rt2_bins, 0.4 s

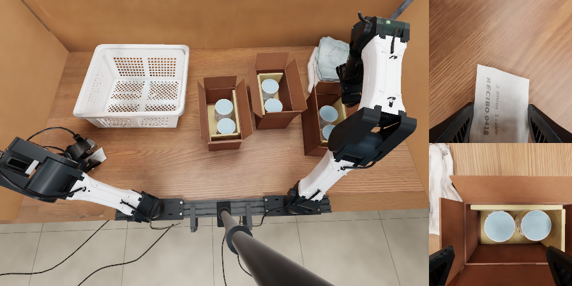R 340 -418 220, -5 -37 -93, -100 10 1, 90. L 199 511 14, 31 -32 -90, -72 -69 0, 55. Camera -27 33 790, 34 -1 -94, -3 -100 0

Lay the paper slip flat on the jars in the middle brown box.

0 129 128 128 128 128 128 0 132 137 142 138 124 128 131
